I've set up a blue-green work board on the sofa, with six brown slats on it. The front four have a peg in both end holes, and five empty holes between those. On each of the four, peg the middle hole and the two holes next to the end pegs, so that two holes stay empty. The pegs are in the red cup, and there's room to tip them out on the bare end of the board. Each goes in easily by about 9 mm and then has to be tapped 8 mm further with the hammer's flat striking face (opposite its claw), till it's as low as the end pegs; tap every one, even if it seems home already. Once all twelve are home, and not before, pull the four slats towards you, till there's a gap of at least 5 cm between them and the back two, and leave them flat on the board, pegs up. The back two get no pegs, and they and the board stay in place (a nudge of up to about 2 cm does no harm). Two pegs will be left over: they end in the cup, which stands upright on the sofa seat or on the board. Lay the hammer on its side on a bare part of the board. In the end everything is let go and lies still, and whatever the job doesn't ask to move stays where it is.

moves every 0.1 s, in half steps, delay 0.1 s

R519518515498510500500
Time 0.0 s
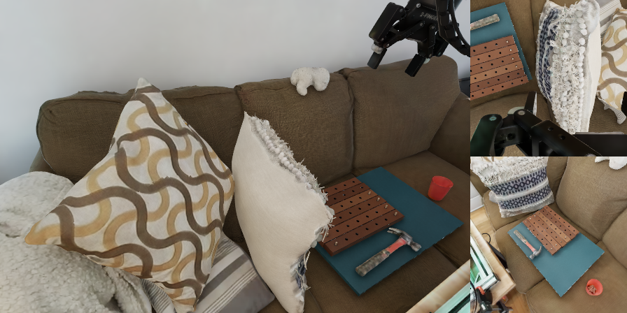C537 R579553388479598500405480477089e680483306

R538536530496520501500
R555550545496530501500
R546540538498526500500
R550540538498528500500
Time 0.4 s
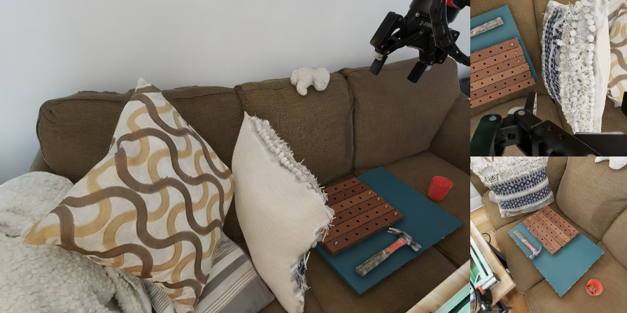C537 R585559393480598499403480488089e679483306

R552540539498532500500
R559546546498536500500
R549536536498528502500
R552538537498530502500
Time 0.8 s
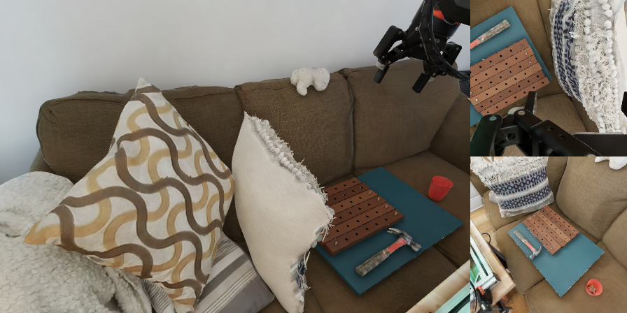C537 R593566399481598499402481502089e678483306

R552540539498532502500
R559548544498536502500
R547536534498528502500
R547538536498528500500
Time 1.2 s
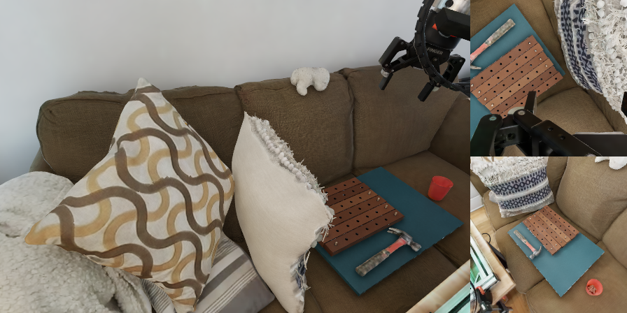C537 R600572404481598501403481515089e677483306

R548542540496532501500
R555550547496536501500
R544540539496528501500
R546542540496528501500
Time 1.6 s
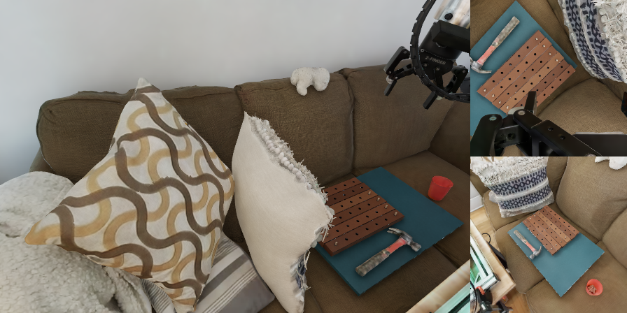C537 R608579410481598501406482530089e675482307

R548544542496530501500
R556552549496536501500
R544540539496528501500
R546542540496528501500
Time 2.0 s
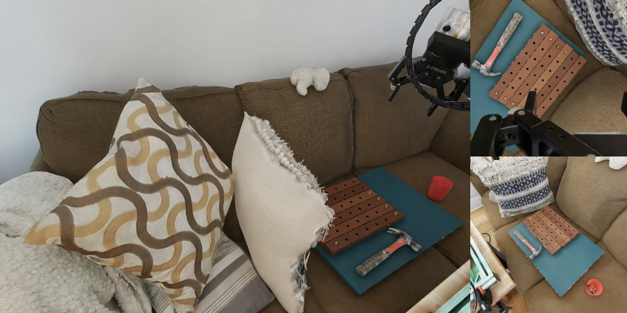C537 R615586416481598502411482543089e672481311

R549544544496530501500
R558552548496536501500
R546542538496528499500
R546544540496528499500
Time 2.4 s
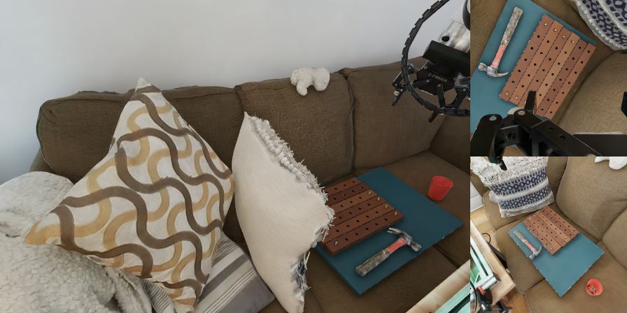C537 R622592421481598502418483554089e670480316

R549546544496530499500
R558552550496534499500
R546542540496528499500
R550544541496528499500
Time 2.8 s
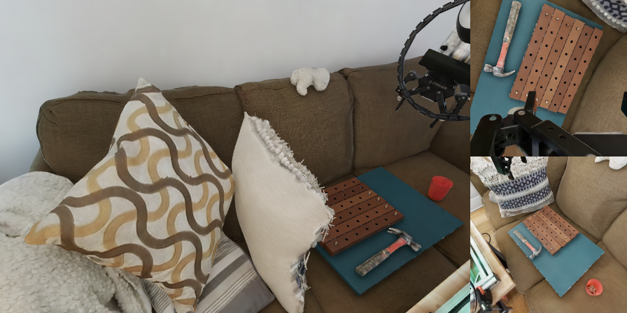C537 R629599426482598502426485566089e668479323

R551546545496530499500
R559550552496534499500
R547540542496526499500
R547542546496528499500
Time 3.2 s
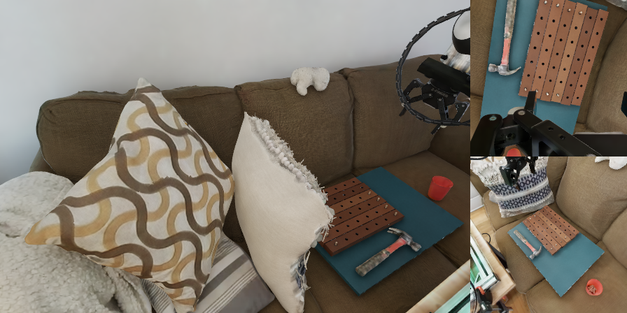C537 R637607432482598503437486577089e667478332

R548544552496530499500
R556550561494534499500
R544538549496526499500
R546542552494528499500
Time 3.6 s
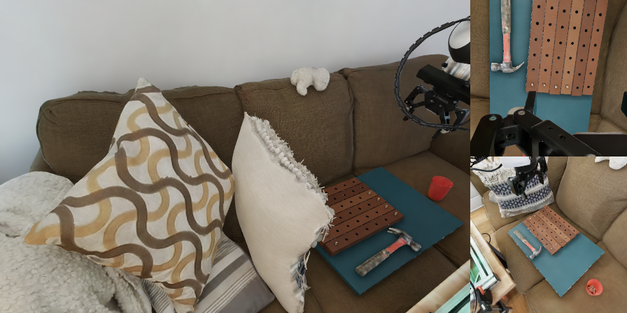C537 R644612436482598503447488584089e667478340

R551546556493530497500
R558552560493534497500
R548542550495526497500
R550546552496526499500
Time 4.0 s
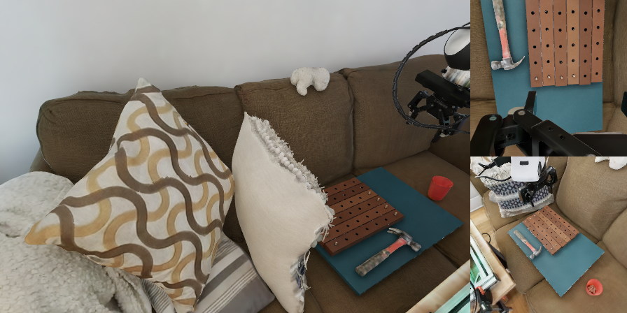C537 R651620443483599503461491592089e667480351

R553548555496530499500
R560552560494534499500
R546542550496526499500
R548546552496528499500
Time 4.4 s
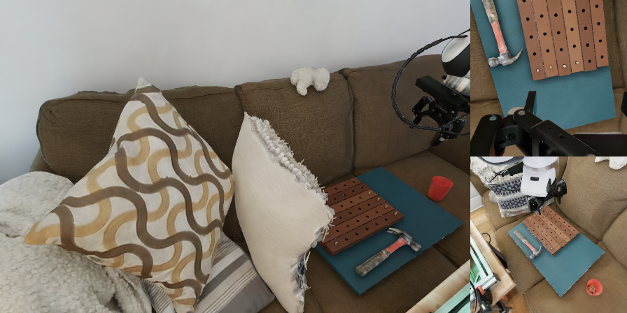C537 R659626448484599503474493596089e668483361

R551548556496530499500
R558554560494534499500
R546542550496526499500
R548546552496528499500
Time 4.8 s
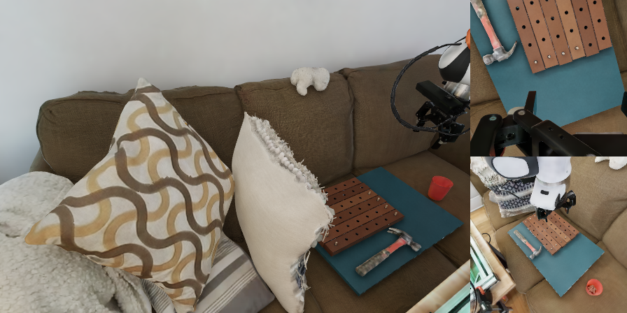C537 R666633454485599503487496599089e670487370

R551550554496530501500
R558556558496534501500
R546544548496528501500
R552546549497528505500
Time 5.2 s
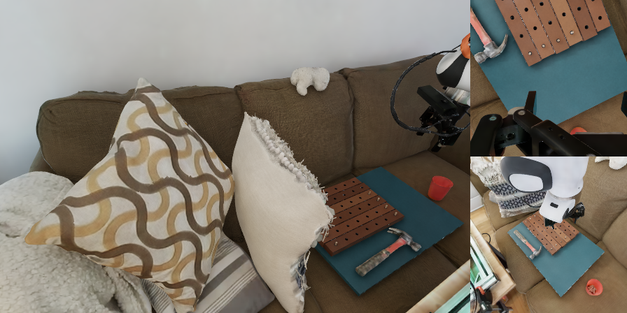C537 R674640459486599502501498600089e672491378

R556548549499530506500
R562550549499532508500
R574554545503534514500
R577556545505532517500
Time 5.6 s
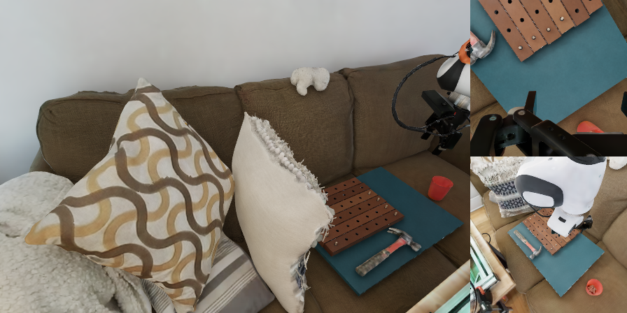C537 R682645463483598504514499599089e676496384

R574552539508528519500
R576550537510526522500
R575548533513524526500
R571544532515522526500
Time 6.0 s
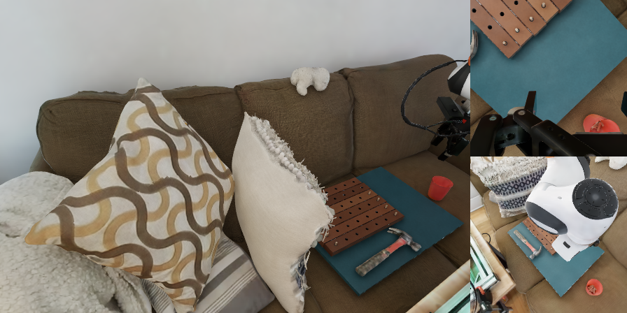C537 R694653466474596510529498596089e684502389

R573546529515522526500
R575546531515522528500
R567542530515522528500
R569542530516522530500
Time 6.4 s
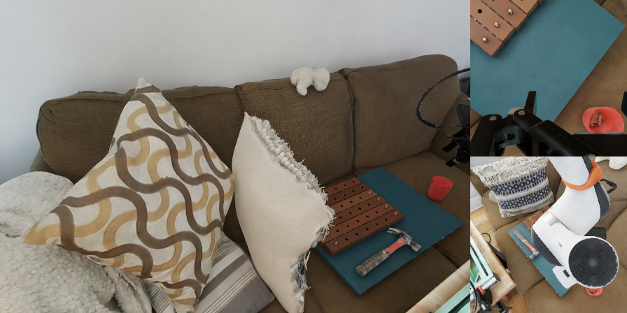C537 R708661467465591520543496590089e698510391

R571542532516522532500
R567538532516522532500
R571540534518522531500
R574542535520524531500
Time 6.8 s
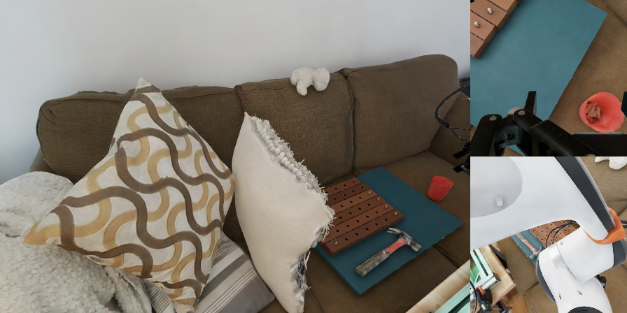C537 R719667468456585530554497584089e710518390

R567540534518522529500
R567548534520522533500
R567554534525522534500
R553546533522518529500
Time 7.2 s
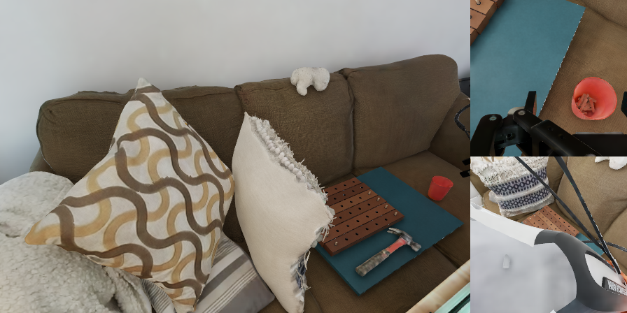C537 R729673470449575541563500578089e721529388

R548556530526516532500
R544564530531516535500
R532548529527512527500
R529556525529512527500
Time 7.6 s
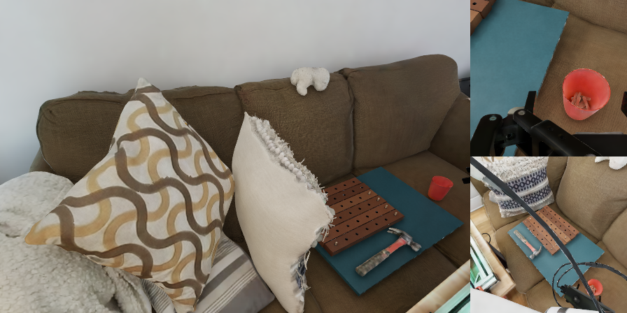C537 R735682470442563552568501574089e730543385

R523552526529510525500
R519550527529510525500
R517536525524508518500
R517532523521508516500
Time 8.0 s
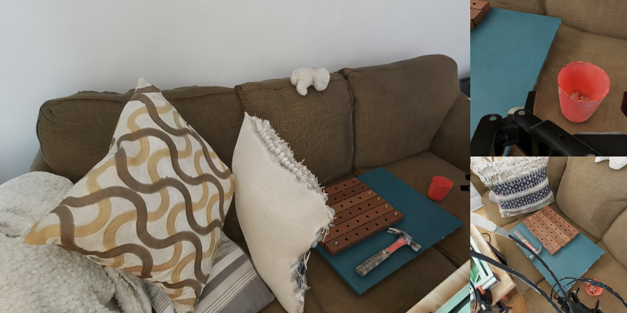C537 R736690470438551560570501572089e735556381

R517524523519508515500
R514520522519506515500
R514518520517506513500
R515518516516506511500
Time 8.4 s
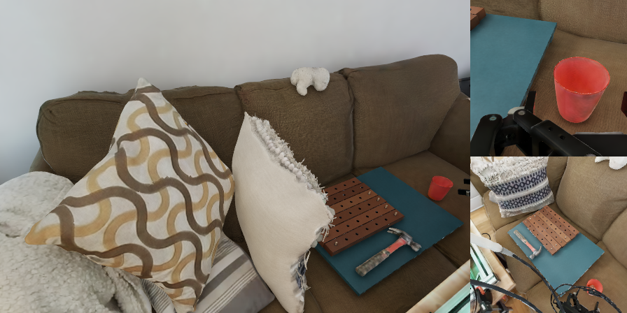C537 R737693471436544564571501570089e737564379

R515516516516506511500
R513514514514506512500
R513514514514506512500
R512510512512504508500
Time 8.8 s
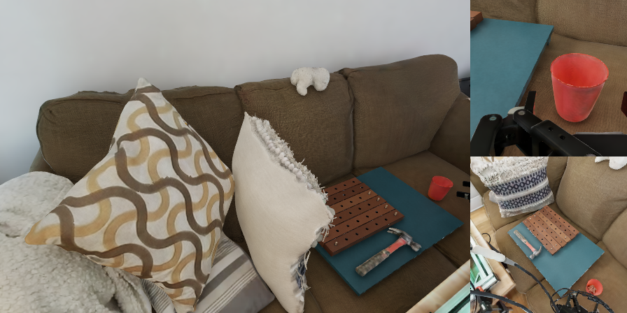C537 R737696471436539566572501569089e737570378

R510504512509504506500
R508498513509502502500
R508494511507502503500
R506492511507502503500
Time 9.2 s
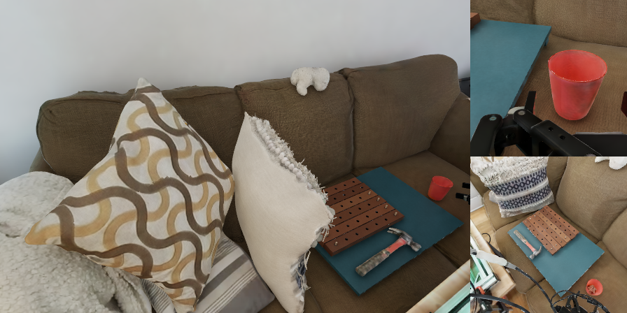C537 R738697472436537567573501569089e737574377

R505492507507502503500
R505496505
R503498504
hold
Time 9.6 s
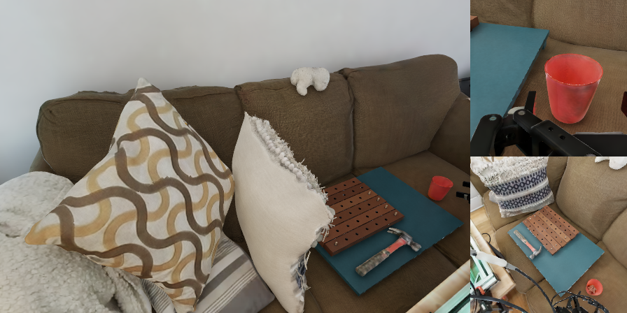C537 R739696473436534569573500568089e737574377

hold
hold
hold
hold
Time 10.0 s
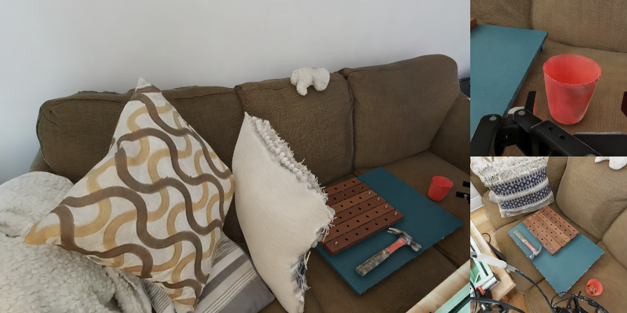C537 R739696473436534569573500568089e736576377

hold
R492508510
R483518519
R475524531
R468532536
R467534541
R467534541
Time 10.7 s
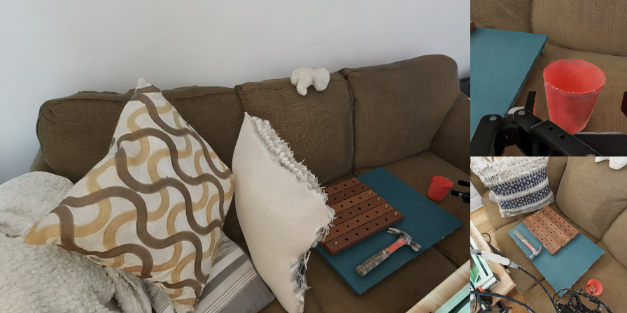C537 R734698477435532569573499568089e735578378

R480528532495500497500
R485526529493500495500e473516529
R489524527493502495500e473514527
R488526523493500495500
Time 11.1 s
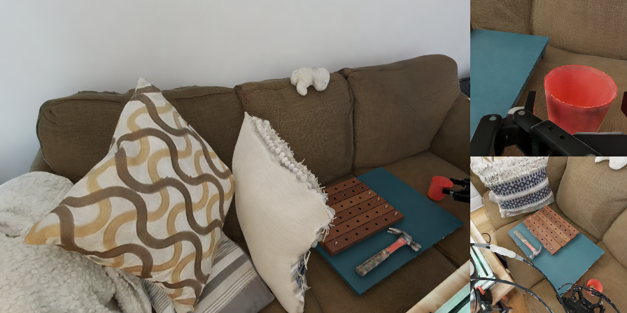C537 R731700482435531570573499568089e732581381

R489526516493500495500
R490526514493500495500
R492526512491500496500
R496524509491500496500
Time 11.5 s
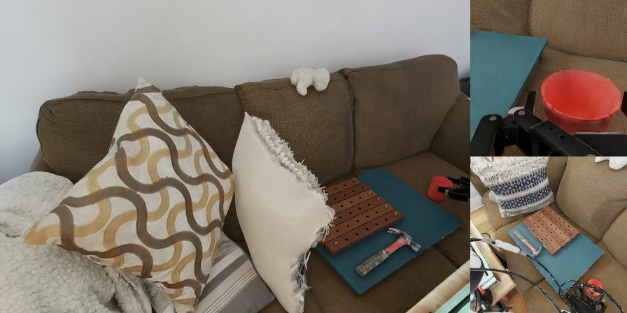C537 R728701484435531570573499568089e730583383

R496522509491500496500
R496522509491500496500
R496520509491500496500e478504522
R497520507491500498500e478504522
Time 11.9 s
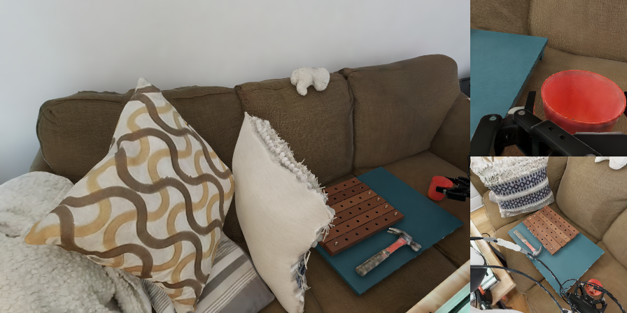C537 R728702485436531570573499568089e729584384

R497520505491498496500
R496514501493496497500
R498510498493498497500
R499510496
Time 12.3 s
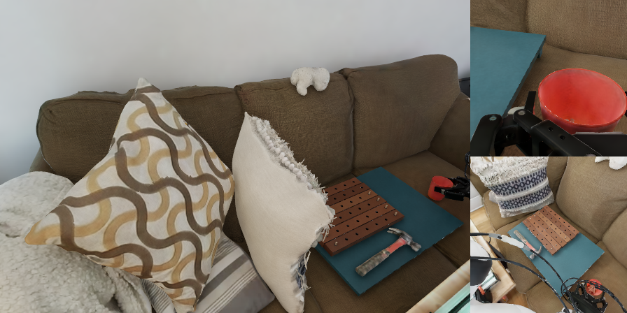C537 R727703486436533570574499568089e727584385

R499510496
R499508496
R498504500
hold
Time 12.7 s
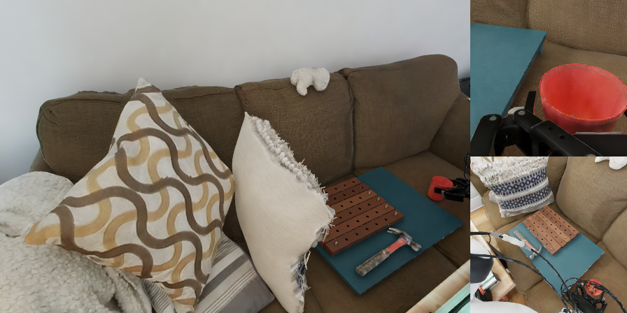C537 R727704486436534569573499568089e727584386

hold
hold
hold
hold
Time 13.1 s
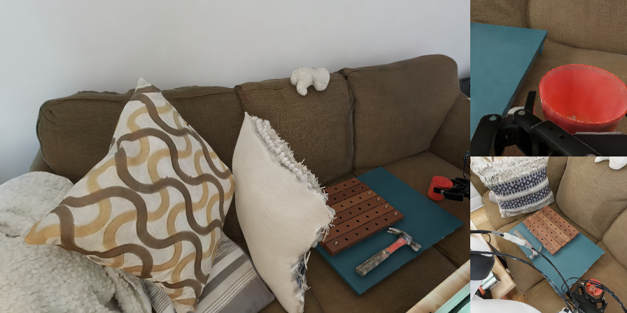C537 R727704486436535569573500568089e726584386

hold
R500498500500500500460
R500498500500500502460
R500498500500500500460
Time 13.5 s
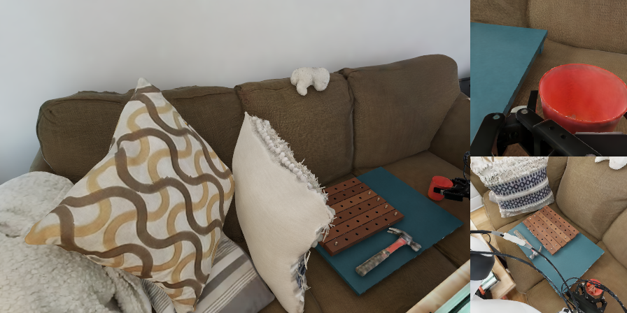C537 R727704486436535569573500568074e727584386

R500498500502500500460
R500498498502500500460
R500498498502500500460
R500498498502500500460
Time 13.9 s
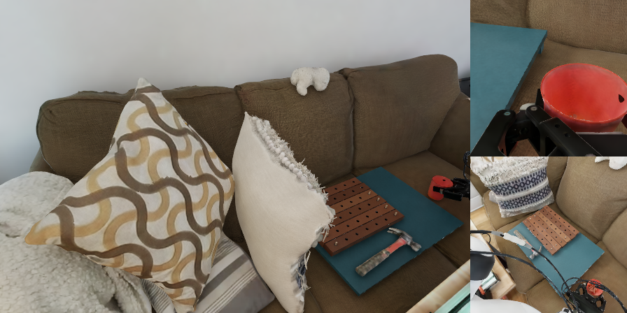C537 R727704486436535569573500568072e727582386

hold
R500468498
R500438498
R503422483497498494490
R506418466492496489490
R510436435480492479490
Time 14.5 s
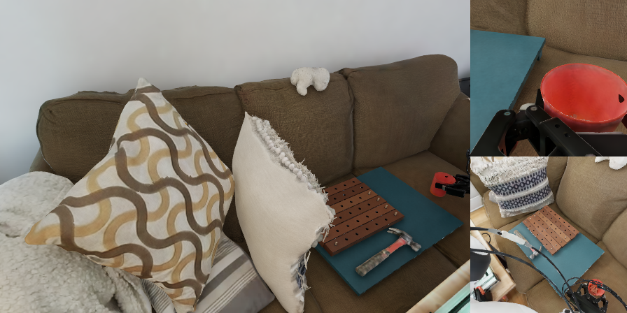C537 R730696486437537568573500568072e729573387

R511458408472490471490
R510474388467488463490
R506482379462484460490
R494486403470484469490
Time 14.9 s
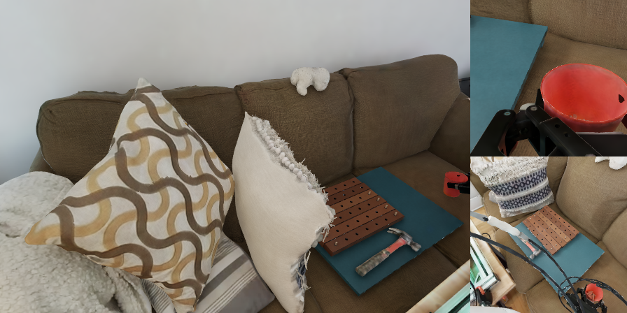C537 R735693474442555560571499570072e730557388

R494486403470482469490
R498488401469482465490
R497492417474484472490
R498488415472484471490
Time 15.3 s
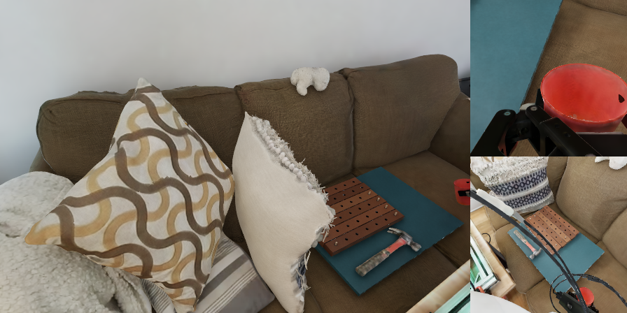C537 R737692463448570549568498573072e726546390

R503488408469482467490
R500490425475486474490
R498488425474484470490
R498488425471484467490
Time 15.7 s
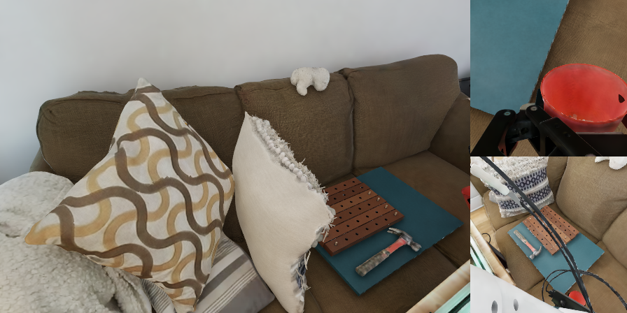C537 R739692454455580540564498577072e722539392

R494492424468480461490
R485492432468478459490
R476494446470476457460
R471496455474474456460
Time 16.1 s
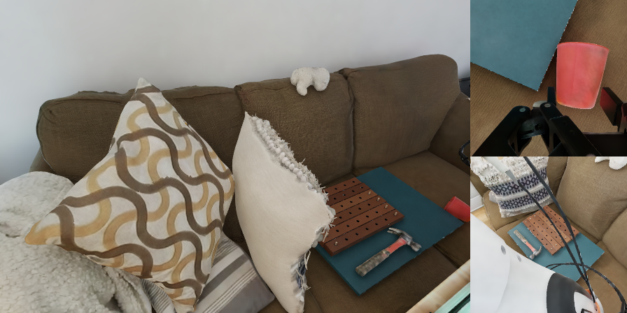C537 R740693445470592524557497582045e714533396

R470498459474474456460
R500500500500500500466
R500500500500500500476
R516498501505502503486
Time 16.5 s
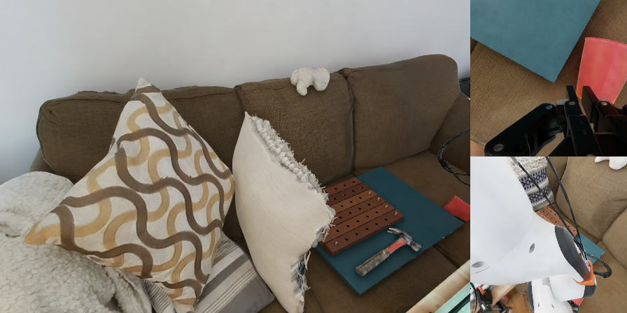C537 R737694441481597516553497585002e707531400

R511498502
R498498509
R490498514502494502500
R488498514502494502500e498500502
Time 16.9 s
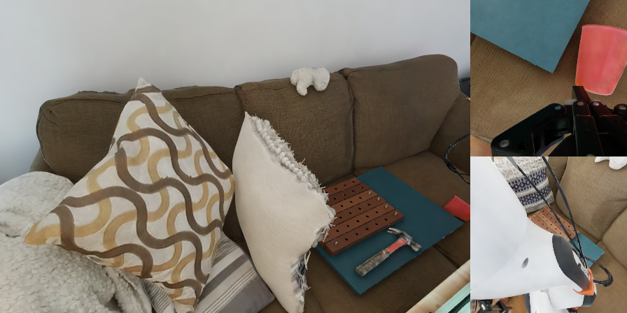C537 R739694440481597516555497584000e708531399

R488498514502494502500
R490500512502494502500
R494500509502494502500
R497500505
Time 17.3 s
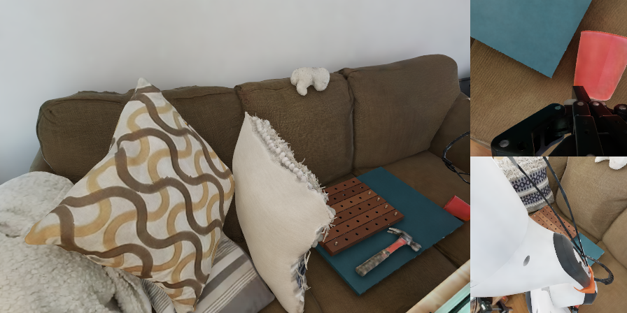C537 R738693442480597517553496585000e708531399

hold
hold
hold
hold
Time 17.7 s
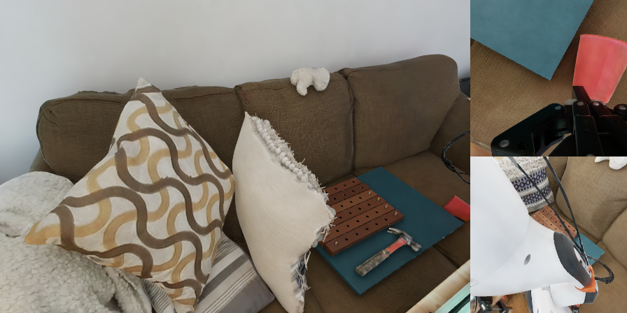C537 R738693442480596517552496585000e708531399

hold
R504500497
R501504514490508488540
R498506531480516477540
R495508548469522467540
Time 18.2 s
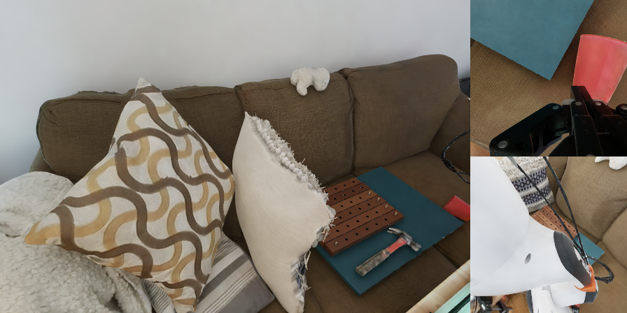C537 R738693444483598513555498584018e701532403

R489512561464524458540
R491516549473518464540
R494520544477516466540
R508522533478518470540
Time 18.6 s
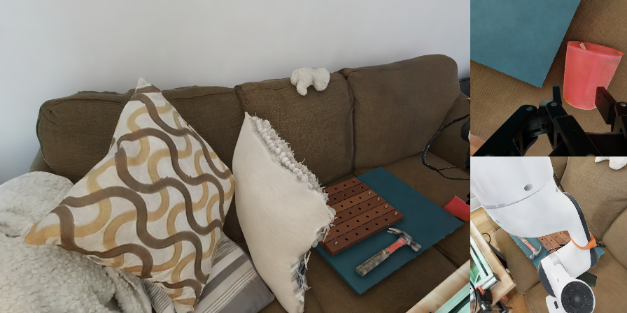C537 R733693451497600501560501580052e686535409

R520520529478518471530
R519516525486514478520
R513516528488512480511
R511514524488512482500
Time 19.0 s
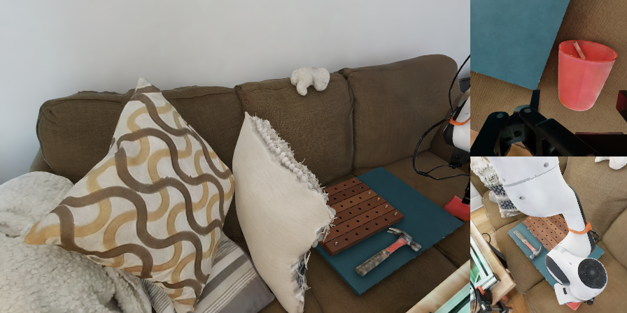C537 R734694454508599491566502575082e672541413

R509512527488510482500
R505512529488510482500
R504512530488510482500
R502512530490510481500
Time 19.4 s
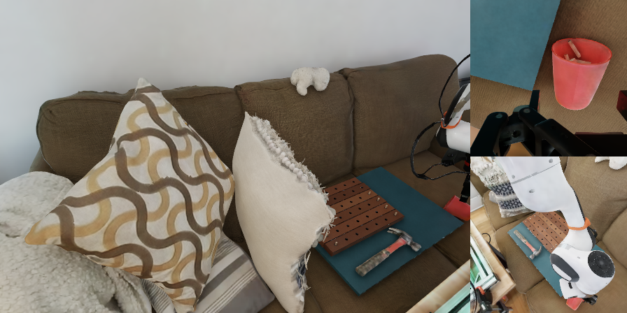C537 R735694456513598485569502572082e667546414

R502512524493506485500
R504510520496504491500
R505508515499502492500
R506506513499502494500
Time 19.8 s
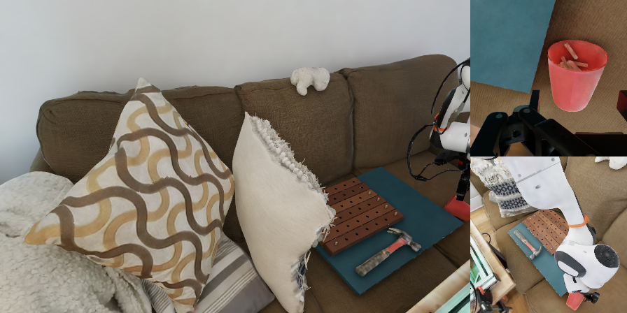C537 R735695457516597482571501571082e663549414

R504504511
R500504512
R500504510
R499504506
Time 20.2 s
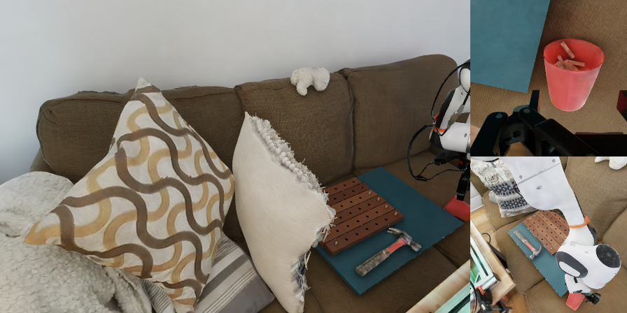C537 R735695458517597482571501570082e663550414

R499504504
hold
hold
hold
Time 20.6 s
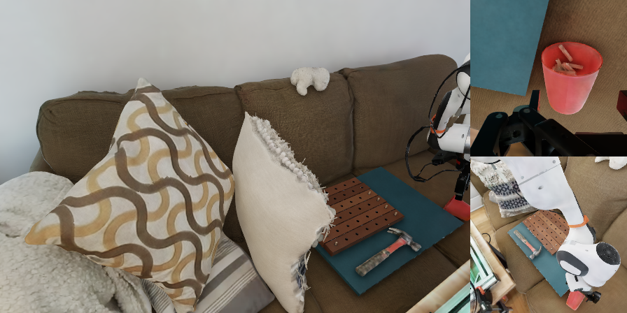C537 R735696459519596481571500570082e662552414

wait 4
R501514496503500504500
R502528491
R504542489505500505500
R504554489505498505500
R507560495507498505500
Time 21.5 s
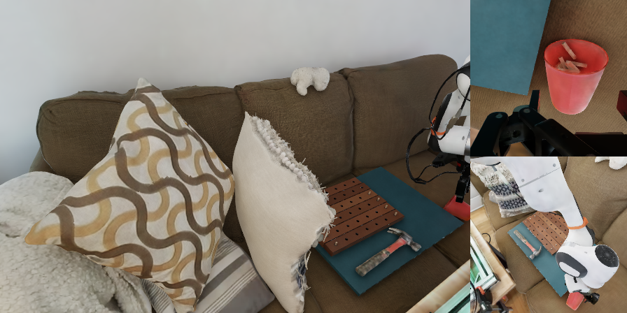C537 R736700456518596480572501569082e664554415

R510560500509496502500
R509546506509496502500
R508542509509496502500
R506538511509498502500
